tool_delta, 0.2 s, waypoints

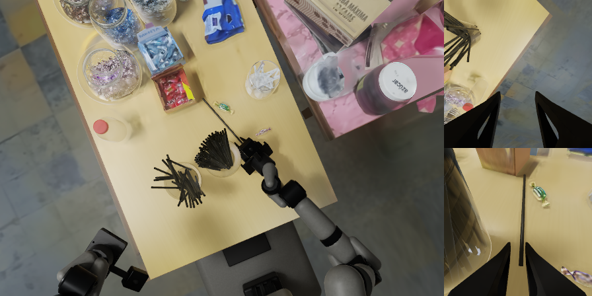R 58 1270 64, -59 54 60, 71 0 70, 20. L -260 957 -195, -4 100 4, -54 1 -84, 47. Camera 1282, 0 100 4, 100 0 0

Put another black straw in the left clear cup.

R500504500500500500480 L500500500500500500501
